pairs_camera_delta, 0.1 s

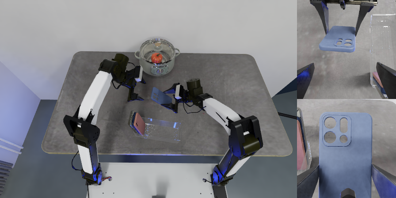R 83 -2 901, -87 7 49, 19 -88 44, 71. L -27 -40 819, 64 38 67, -9 90 -43, 87. Camera 925, 1 -52 -86

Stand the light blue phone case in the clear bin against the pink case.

R: position x=-9 y=-1 z=-8 rotation rx=+1.4 ry=-3.3 rz=-2.5 grip=-41 | L: position x=+8 y=-4 z=+1 rotation rx=+0.5 ry=-0.3 rz=-0.2 grip=+1
